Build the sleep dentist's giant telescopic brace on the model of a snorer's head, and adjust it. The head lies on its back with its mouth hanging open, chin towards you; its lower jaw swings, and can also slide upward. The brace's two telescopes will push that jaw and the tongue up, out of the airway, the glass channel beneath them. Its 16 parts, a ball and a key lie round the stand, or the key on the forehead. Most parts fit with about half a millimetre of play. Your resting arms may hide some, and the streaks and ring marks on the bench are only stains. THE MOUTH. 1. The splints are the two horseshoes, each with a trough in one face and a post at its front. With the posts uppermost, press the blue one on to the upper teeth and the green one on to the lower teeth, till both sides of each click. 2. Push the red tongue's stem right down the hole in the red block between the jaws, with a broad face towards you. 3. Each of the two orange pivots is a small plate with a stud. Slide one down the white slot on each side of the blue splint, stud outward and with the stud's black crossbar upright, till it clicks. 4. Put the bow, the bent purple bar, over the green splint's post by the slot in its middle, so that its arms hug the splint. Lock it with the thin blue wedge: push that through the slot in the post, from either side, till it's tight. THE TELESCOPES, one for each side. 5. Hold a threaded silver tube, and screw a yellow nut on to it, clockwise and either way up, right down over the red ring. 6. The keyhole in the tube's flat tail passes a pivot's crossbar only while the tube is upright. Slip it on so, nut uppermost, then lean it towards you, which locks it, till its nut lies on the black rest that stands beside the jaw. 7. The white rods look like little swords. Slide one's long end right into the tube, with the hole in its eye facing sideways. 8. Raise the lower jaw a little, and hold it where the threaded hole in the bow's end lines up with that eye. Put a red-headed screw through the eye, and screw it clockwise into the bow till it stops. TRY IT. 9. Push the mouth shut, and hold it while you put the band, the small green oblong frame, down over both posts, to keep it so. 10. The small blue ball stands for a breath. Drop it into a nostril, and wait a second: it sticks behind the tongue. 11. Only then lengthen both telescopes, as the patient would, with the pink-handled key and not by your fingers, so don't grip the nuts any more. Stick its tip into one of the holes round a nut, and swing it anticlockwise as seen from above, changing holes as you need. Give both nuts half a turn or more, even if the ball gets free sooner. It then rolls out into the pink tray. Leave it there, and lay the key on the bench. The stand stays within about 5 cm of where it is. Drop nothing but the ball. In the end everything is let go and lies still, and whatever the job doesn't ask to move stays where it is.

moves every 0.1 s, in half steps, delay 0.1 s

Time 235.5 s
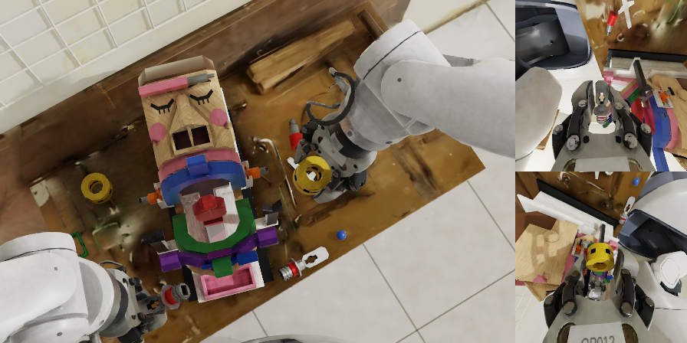C575 R516719308465592481567510427049e605639285 L466727266531595499471510595023e392623231

R459448492502478511490 L508464536506502477490
R454454487502480513490 L506468536506502479490
R449458480502480513490 L503470537506502479490
R449460476500480512490e473472515 L503470539506502479490
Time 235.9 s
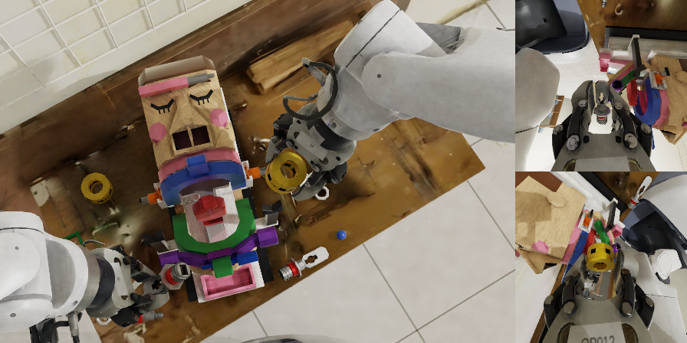C575 R507710306461589477575517436049e601631288 L468721271544590501474512596023e390621228

R449462470500480512490e470470517 L501472541506502479490
R448466472502480513490 L501474539506502477490
R447468468502480513490 L499476536506500479490
R444468463500482512490 L496486522504500489490
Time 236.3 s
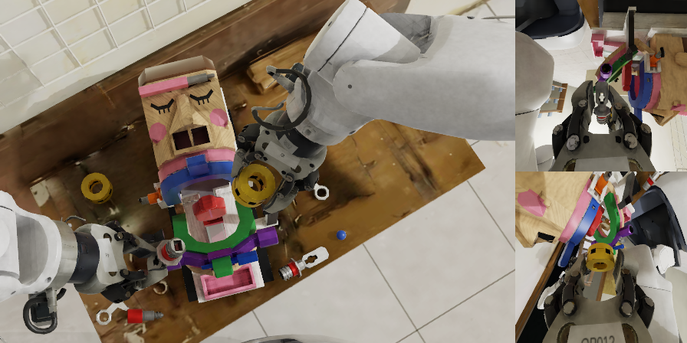C575 R497703299457585471582523447049e595627291 L469716278559581503478512597023e389621226

R444470461500482512490e463474514 L496494509
R448474462500484512490e463466514 L499498504
R471486480503490507490
R477490483503492505490
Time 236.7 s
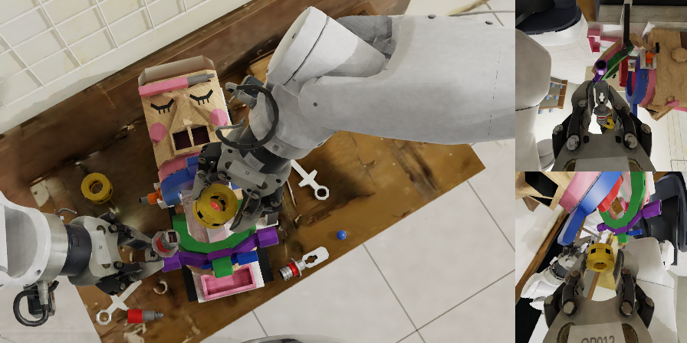C575 R486698292454582466585530456049e589623294 L468715280561579504479511597023e389622225

R475488481501490506490
R473486479501490506490e473466505
R478490486501494506490e473458505
R487494492
